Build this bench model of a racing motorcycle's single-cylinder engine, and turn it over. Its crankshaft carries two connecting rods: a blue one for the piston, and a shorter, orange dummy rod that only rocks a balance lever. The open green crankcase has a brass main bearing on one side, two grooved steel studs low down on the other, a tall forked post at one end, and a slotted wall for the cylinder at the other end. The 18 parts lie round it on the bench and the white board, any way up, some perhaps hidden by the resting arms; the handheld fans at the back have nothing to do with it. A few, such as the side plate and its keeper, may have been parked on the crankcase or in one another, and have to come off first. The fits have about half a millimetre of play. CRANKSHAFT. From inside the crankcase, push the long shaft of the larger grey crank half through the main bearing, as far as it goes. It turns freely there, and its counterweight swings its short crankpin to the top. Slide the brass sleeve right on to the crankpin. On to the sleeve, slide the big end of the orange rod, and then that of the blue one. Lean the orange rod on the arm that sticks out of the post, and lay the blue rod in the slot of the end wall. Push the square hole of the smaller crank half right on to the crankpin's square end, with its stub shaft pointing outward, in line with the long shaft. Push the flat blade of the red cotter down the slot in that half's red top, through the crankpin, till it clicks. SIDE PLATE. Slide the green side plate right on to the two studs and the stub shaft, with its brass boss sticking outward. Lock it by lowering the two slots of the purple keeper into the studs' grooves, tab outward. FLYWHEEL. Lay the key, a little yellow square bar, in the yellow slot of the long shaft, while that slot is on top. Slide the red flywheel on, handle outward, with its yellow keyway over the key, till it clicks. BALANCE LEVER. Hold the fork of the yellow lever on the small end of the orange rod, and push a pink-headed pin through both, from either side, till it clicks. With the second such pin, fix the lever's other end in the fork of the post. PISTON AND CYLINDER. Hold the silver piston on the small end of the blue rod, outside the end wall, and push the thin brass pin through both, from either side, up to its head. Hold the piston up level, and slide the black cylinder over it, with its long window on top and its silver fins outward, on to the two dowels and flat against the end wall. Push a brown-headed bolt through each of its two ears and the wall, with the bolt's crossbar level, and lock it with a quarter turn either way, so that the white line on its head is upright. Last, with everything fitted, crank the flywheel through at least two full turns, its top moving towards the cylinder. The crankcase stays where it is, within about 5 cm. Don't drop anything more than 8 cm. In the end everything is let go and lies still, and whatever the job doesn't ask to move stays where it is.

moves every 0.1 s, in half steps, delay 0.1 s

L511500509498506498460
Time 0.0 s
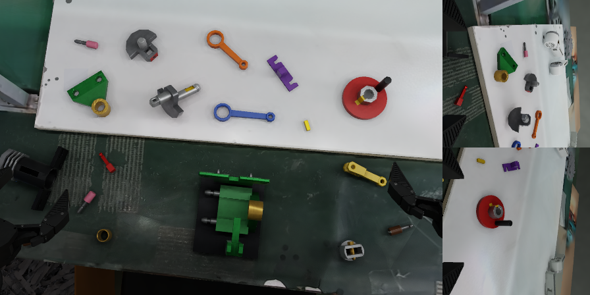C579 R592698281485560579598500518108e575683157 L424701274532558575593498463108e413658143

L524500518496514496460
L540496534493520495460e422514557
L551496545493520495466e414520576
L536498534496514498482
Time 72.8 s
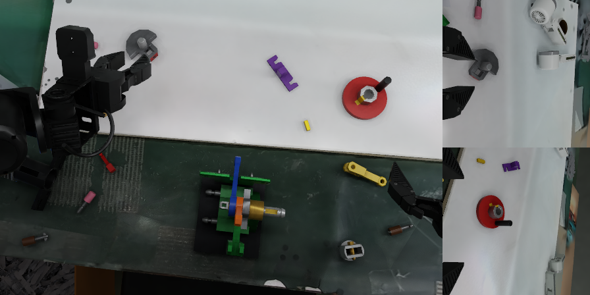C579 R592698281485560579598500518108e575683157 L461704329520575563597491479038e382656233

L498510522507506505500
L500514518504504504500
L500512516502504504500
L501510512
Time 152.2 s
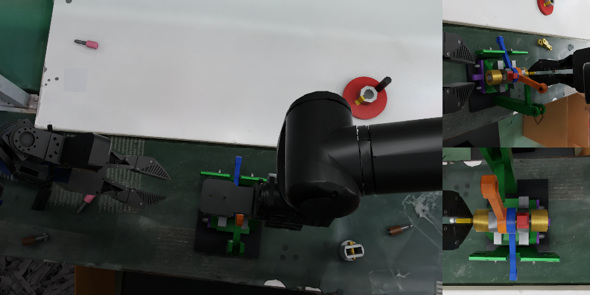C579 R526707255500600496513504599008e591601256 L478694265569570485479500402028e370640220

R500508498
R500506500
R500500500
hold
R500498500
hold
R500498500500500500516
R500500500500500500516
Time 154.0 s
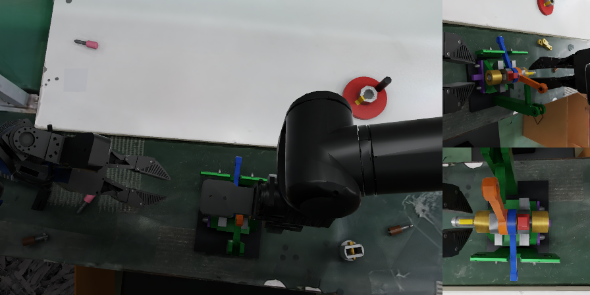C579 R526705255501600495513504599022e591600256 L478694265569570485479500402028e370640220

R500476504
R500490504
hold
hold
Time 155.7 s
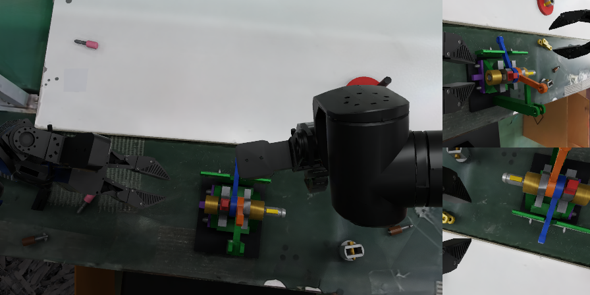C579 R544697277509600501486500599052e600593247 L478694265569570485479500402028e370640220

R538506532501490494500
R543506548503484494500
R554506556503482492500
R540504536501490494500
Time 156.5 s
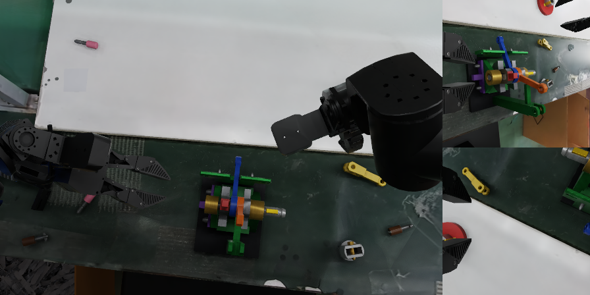C579 R559699295516598507464499593052e603589243 L478694265569570485479500402028e370640220

R536508532502490496500
R541508544501484494500
R550508549501486492500
R538504538501490494500
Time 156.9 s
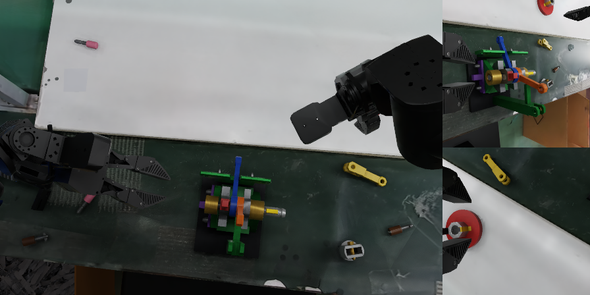C579 R566700303519598510455499589052e605590242 L478694265569570485479500402028e370640220

R529512527502492496500e506514501
R524518520502494498500e506518503
R522522514500496498500
R518516514500496498500
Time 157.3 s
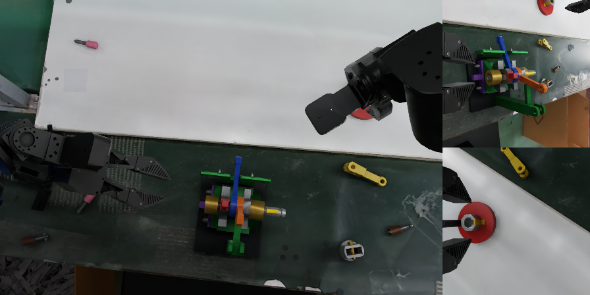C579 R572702309521597513450499587052e606592242 L478694265569570485479500402028e370640220

R513514513
R511512509500496498500
R511512507
R511510507
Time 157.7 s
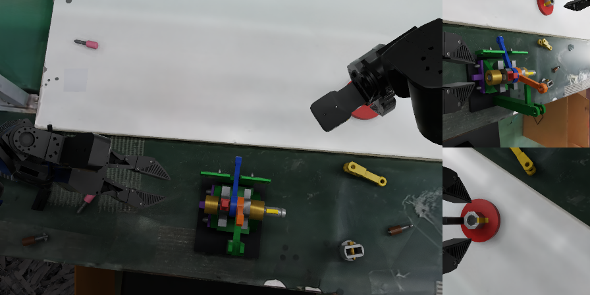C579 R574704311521597514448499585052e605593243 L478694265569570485479500402028e370640220

R511510509500498498500
R509510507
R506508503
R502504502
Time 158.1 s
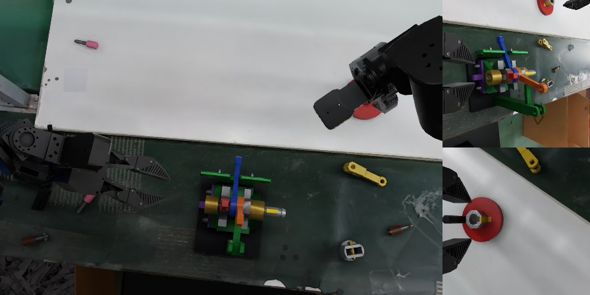C579 R575705313522597514447500585052e605594244 L478694265569570485479500402028e370640220

hold
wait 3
R508526501500498500500
R514544502
R518550498
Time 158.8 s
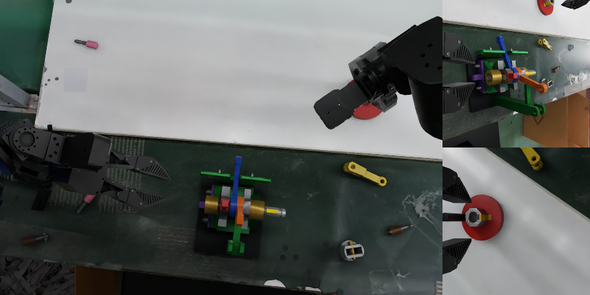C579 R576708314521597515446499584052e605595244 L478694265569570485479500402028e370640220

R510532499
R506524499
R506524501
R506524501
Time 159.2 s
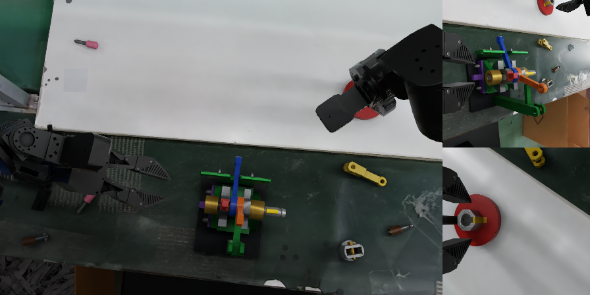C579 R578715314521597514446500584052e605599246 L478694265569570485479500402028e370640220

R506520501
R504516502
R504512502
R504512500
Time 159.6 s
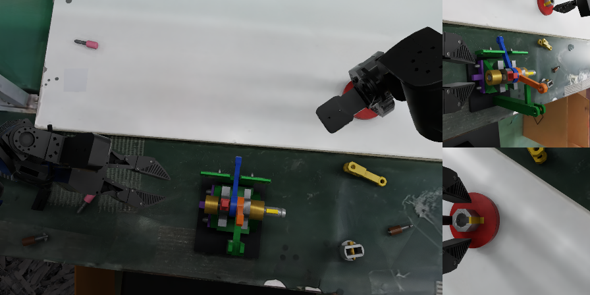C579 R579718314521597514447500584052e604601247 L478694265569570485479500402028e370640220

R504514502
R504516500
R502510500500498500460
R502504500500498500460e506508497
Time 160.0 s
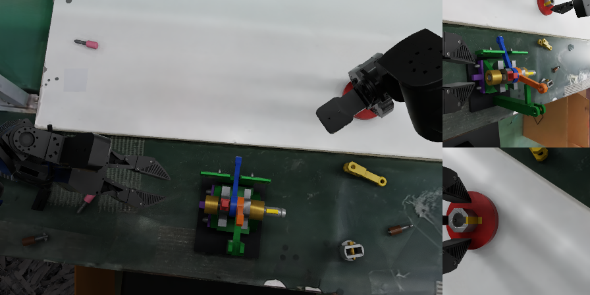C579 R579720315521597514446500584049e604602248 L478694265569570485479500402028e370640220

R502500500500500500460
R500500500500502500467
R500500500500500500466
R500500498500500500466
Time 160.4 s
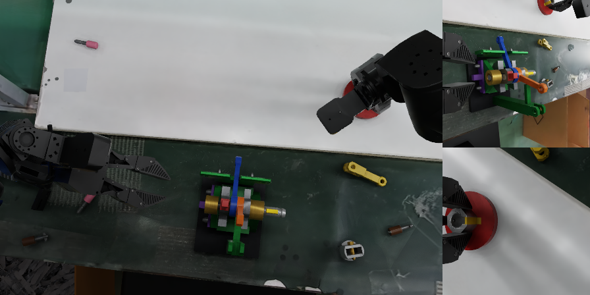C579 R580721315522597514446500584034e605603247 L478694265569570485479500402028e370640220

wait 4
R500480500
R500458500
R498442516499504510490
R497440528496508521490
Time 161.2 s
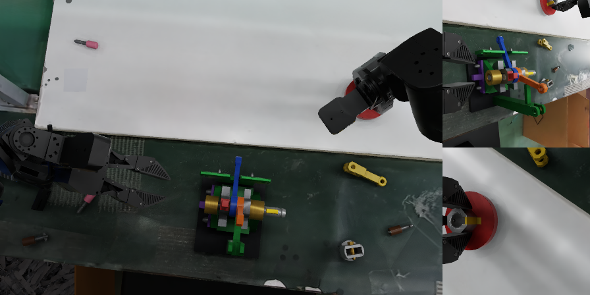C579 R579716314520597513446500584034e606601246 L478694265569570485479500402028e370640220

R503442544497512528490
R501448548495514533490
R498458534494516533490
R494466519494516533490
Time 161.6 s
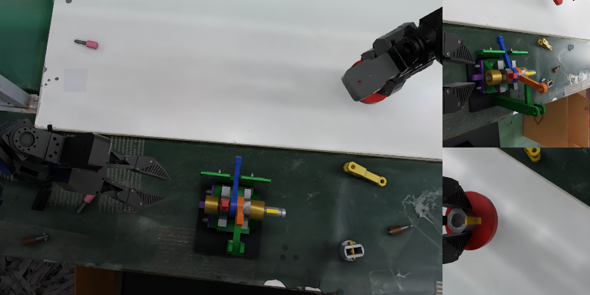C579 R578706320501600507453494588034e609602242 L478694265569570485479500402028e370640220

R486474498494514535490e528530479
R482478486494514535490e531532472
R475484471492514535490
R472486463492514535490
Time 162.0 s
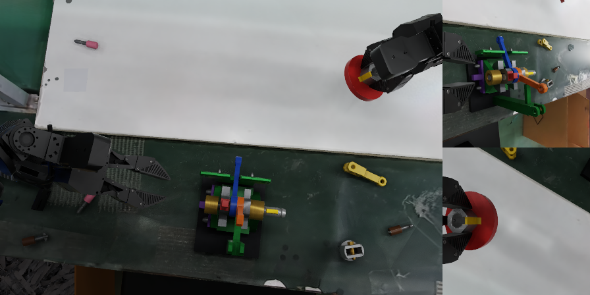C579 R575701318477597503464489593034e614607238 L478694265569570485479500402028e370640220

R469492451492514535490
R468496443492514535490
R463496438492512535490
R463496436492512535490
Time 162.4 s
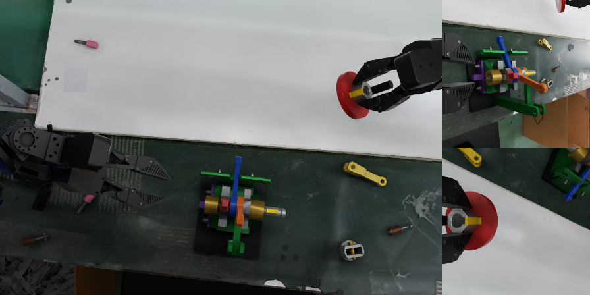C579 R568700308454589500476488596034e621611230 L478694265569570485479500402028e370640220

R478498460494508521490e524526459
R479502458494508521490e522528457
R468496449495510529490
R479502454494508521490
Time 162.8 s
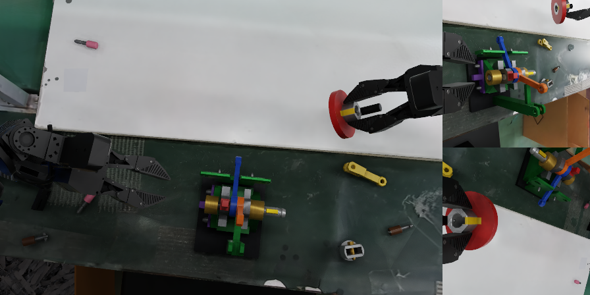C579 R562699298438579500485488598034e626616221 L478694265569570485479500402028e370640220

R479506452494508521490
R470504445495510527490
R480510448492510521490
R478510448492508521490
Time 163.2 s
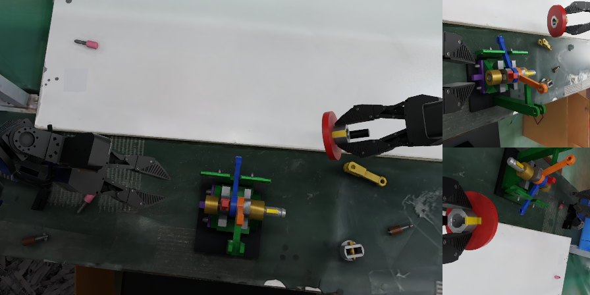C579 R557700288427568501493490599034e630620212 L478694265569570485479500402028e370640220

R472508443495510527490
R480514442492508523490
R482518442492508521490
R478516442494510523490
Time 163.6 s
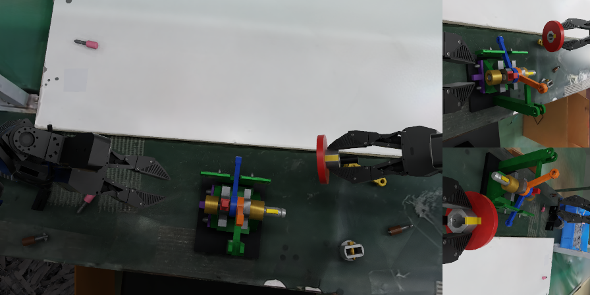C579 R553702278417555504500493600034e631623205 L478694265569570485479500402028e370640220

R479522436490510523490
R481524434490508523490
R481526436492508521490
R485530439492508517490
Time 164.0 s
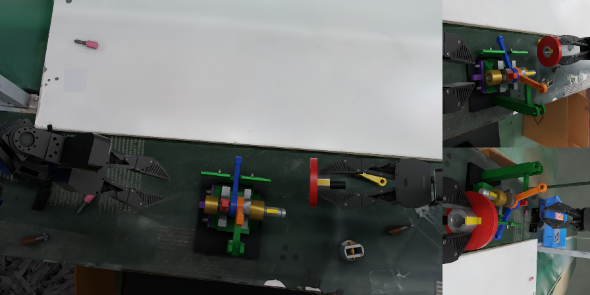C579 R548704266409541507507498600034e632626201 L478694265569570485479500402028e370640220

R487522455495506513490
R482516468497502510490
R479512476497502508490
R478512480497502506490e498516500
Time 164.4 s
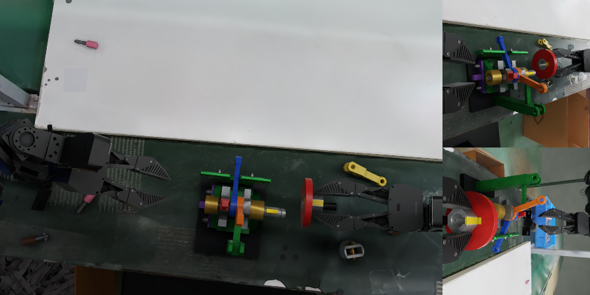C579 R545708258406533510511501599034e631629201 L478694265569570485479500402028e370640220

R482508482497502506490e498516496
R485504488499502506490
R487504489
R489504493500500502490
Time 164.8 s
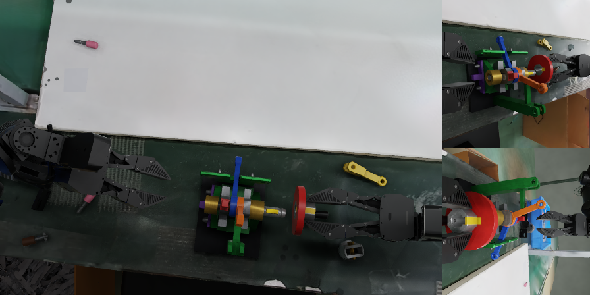C579 R542710255405530511512503599034e631631202 L478694265569570485479500402028e370640220

R489502491498500504490
R487504491
R491504493498502502490
R496502496
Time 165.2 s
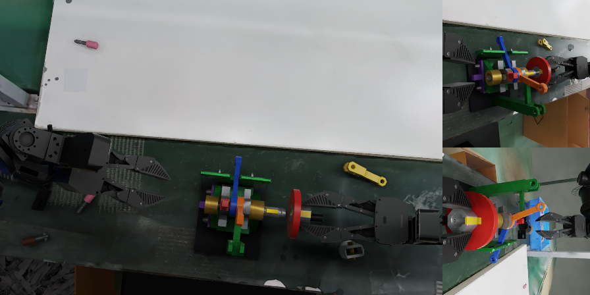C579 R540710254405528511513504599034e631632203 L478694265569570485479500402028e370640220

hold
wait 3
R498498500
R496498500502500502490
R492498503
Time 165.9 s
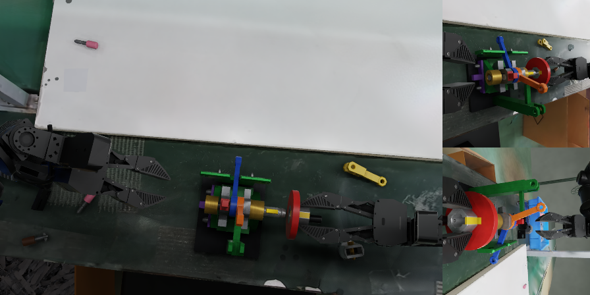C579 R539710253404527511513504599034e630632203 L478694265569570485479500402028e370640220

R488500501
R488500501
R488498501
R488498501
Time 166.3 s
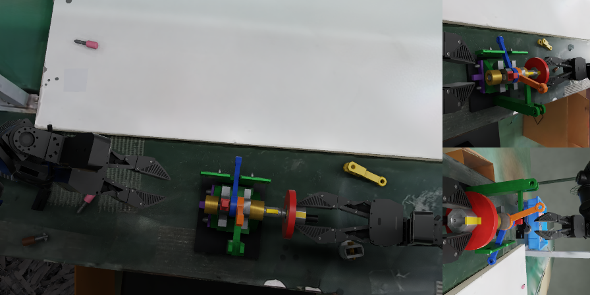C579 R537710253404527512513504599034e630633204 L478694265569570485479500402028e370640220

R486498502
R484498504
R486498502
R486500502
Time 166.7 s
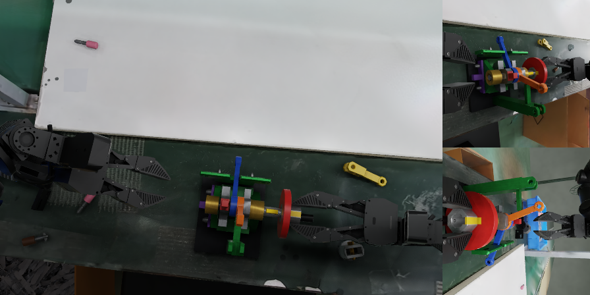C579 R535710254404527512513504599034e630633205 L478694265569570485479500402028e370640220

R486500502
R486500502
R486500502
R486500502
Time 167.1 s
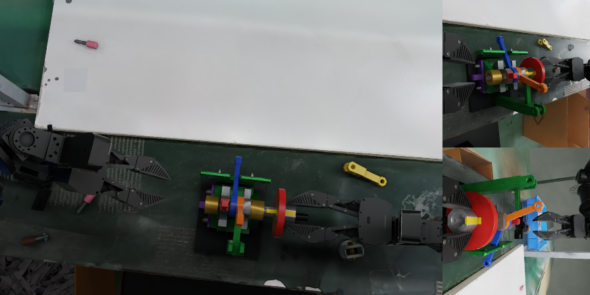C579 R533710254404527512513504599034e630634206 L478694265569570485479500402028e370640220

R486500502
R486500502
R486500502
R486500502
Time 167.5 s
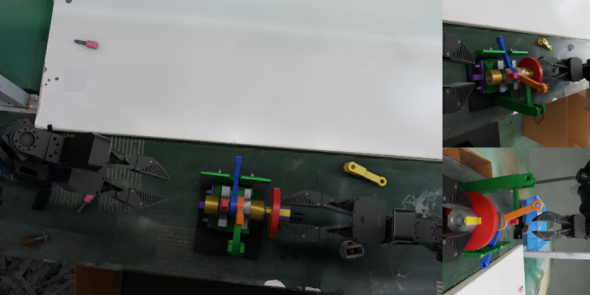C579 R530710254404527512513504599034e629634207 L478694265569570485479500402028e370640220

R488500501
R488500501
R490500501
R490500501
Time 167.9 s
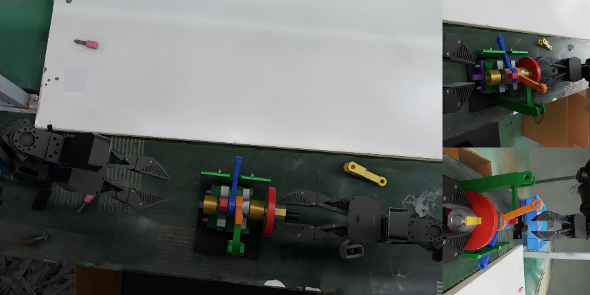C579 R528710255404527512513504599034e629634208 L478694265569570485479500402028e370640220

R494500501
hold
hold
hold
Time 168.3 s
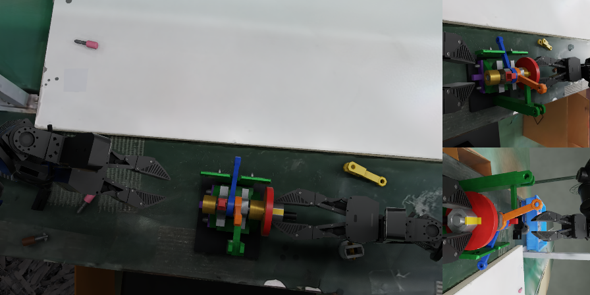C579 R527710255404527512513504599034e629634208 L478694265569570485479500402028e370640220

hold
R498500500
R494500501
R490500501
R492498501
R500500500
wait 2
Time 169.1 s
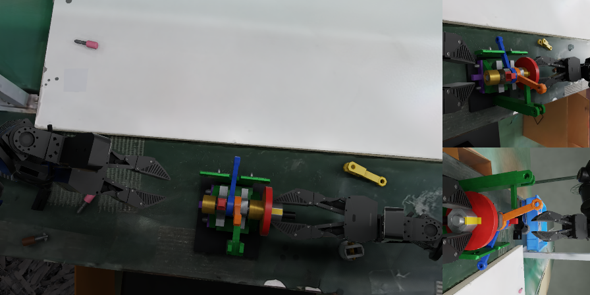C579 R527710255404527512513504599034e629634208 L478694265569570485479500402028e370640220

hold
hold
R502500500
R504500500
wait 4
R502500500500500500516
R502500500500500500516
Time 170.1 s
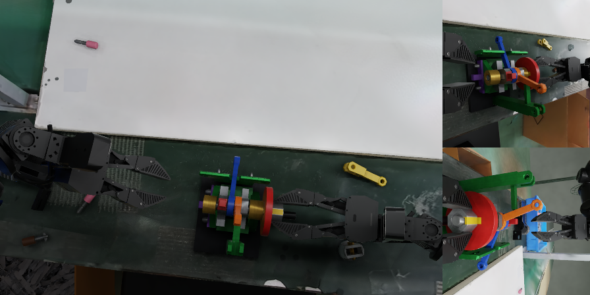C579 R527710255404527511513504599034e629635208 L478694265569570485479500402028e370640220

R502500500500500500514
R502502502500502498507
hold
hold
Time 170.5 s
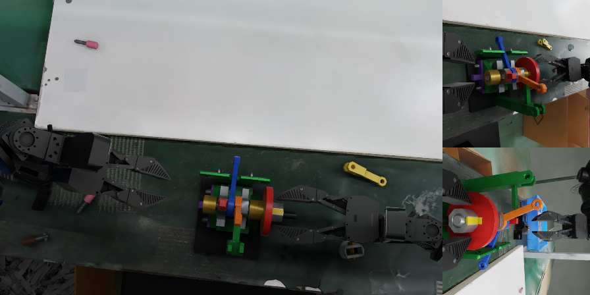C579 R527711255404527512513504599048e629634208 L478694265569570485479500402028e370640220

hold
hold
R508498499
R518494496
R530492497
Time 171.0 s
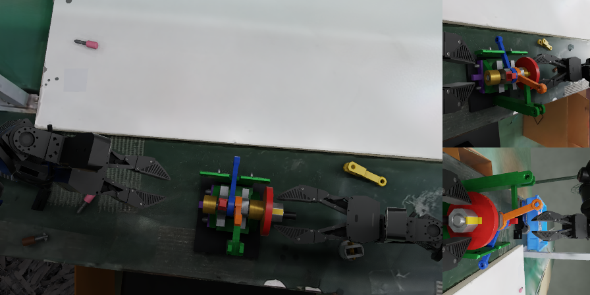C579 R528710255405527512513503599048e629634207 L478694265569570485479500402028e370640220

R536490498
R542490499
R546490501
R526496521495504489485
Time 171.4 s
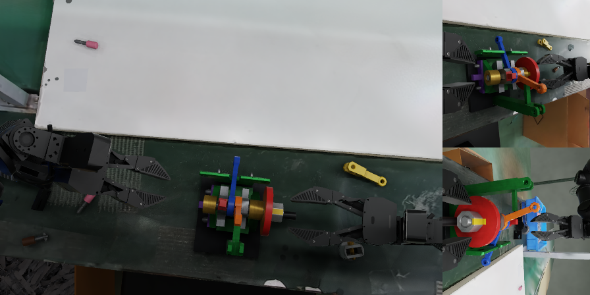C579 R535708254404527511513504599048e631631203 L478694265569570485479500402028e370640220

R502504540489508477485
R484492554489508473488
R482492560487508469495
R490496559489508469500
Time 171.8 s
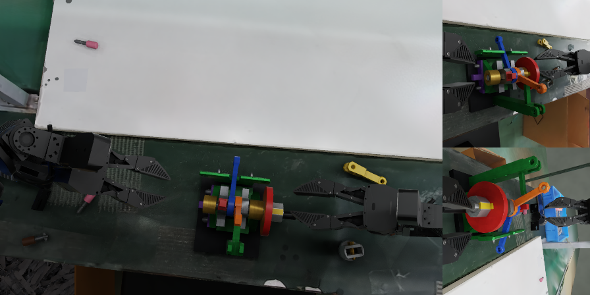C579 R536711261411544512519511598035e632627199 L478694265569570485479500402028e370640220

R498500555491506469500
R511508547488506467500
R519508544488506465500
R528506539490504465500
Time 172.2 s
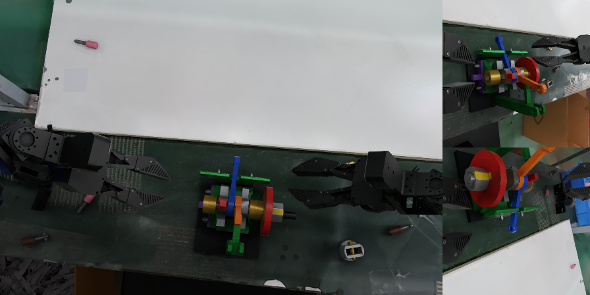C579 R538713270425566511528515595034e632624203 L478694265569570485479500402028e370640220

R534504535490502467500
R543500529492504465500e492492537
R549500525492504463500e490494537
R548494517490502465500
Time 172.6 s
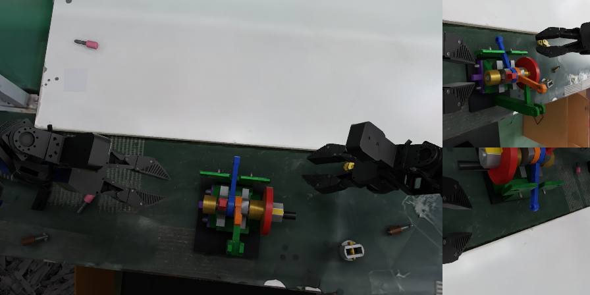C579 R547716276446584507535514593034e630621211 L478694265569570485479500402028e370640220

R552494513490502465500
R558486512494502464500
R559484508494500464500
R559482502494498464500
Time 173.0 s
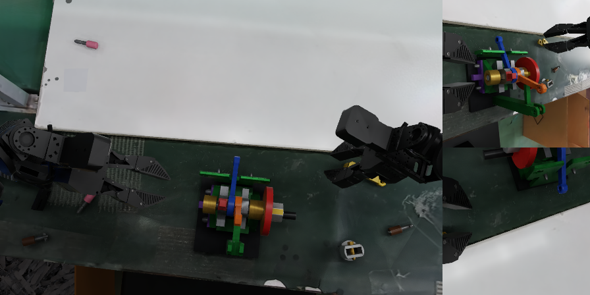C579 R559715277469595502540512591034e627618219 L478694265569570485479500402028e370640220

R556482498494498464500
R532488499498500478500
R526488497498500480500
R533488492498500478500
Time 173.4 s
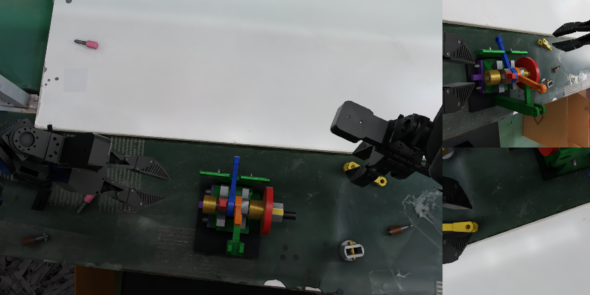C579 R569713277489599498542506591034e624615226 L478694265569570485479500402028e370640220

R530486495498498478500
R518492496498498486500
R514502498499498490500
R518506496499500492500
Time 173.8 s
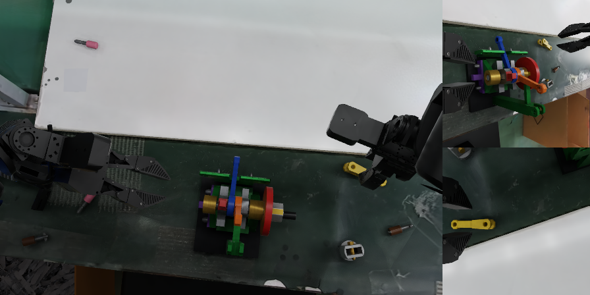C579 R574711275502600496541503591034e621613230 L478694265569570485479500402028e370640220

R515510494499500492500
R513510495499500492500e491484513
R511510493497500492500e489478513
R516506498499500492500
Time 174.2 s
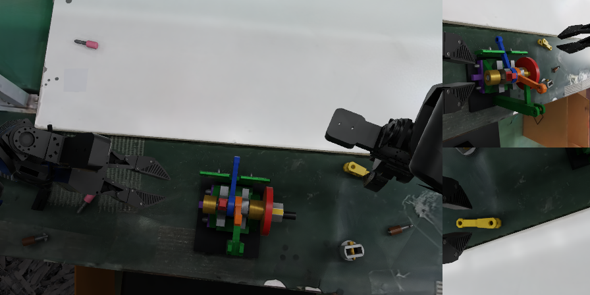C579 R577713274507600496541501591034e620612231 L478694265569570485479500402028e370640220

R514506497499500494500
R510506495
R506504495e493486507
R504502498e493486507
